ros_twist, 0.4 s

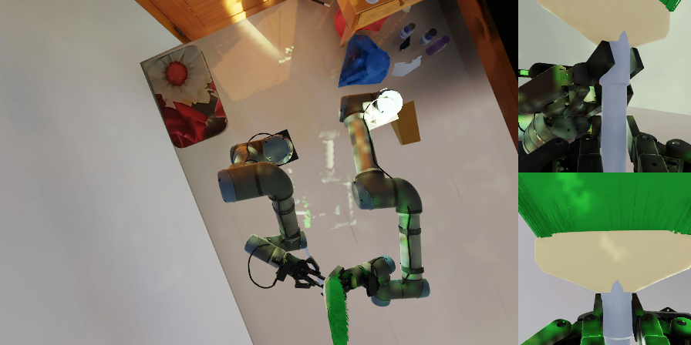R -550 282 904, 15 84 52, 95 -27 15, 24. L -542 282 845, -74 -66 12, -67 74 -6, 24. Camera -63 222 2140, 0 10 -100, -37 -92 -9

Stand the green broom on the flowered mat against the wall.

right_twist: {linear: {x: 0.000, y: 0.000, z: 0.000}, angular: {x: 0.00, y: 0.00, z: 0.00}}
right_gripper: {position: 0.064}
left_twist: {linear: {x: 0.000, y: 0.000, z: 0.000}, angular: {x: 0.00, y: 0.00, z: 0.00}}
left_gripper: {position: 0.000}
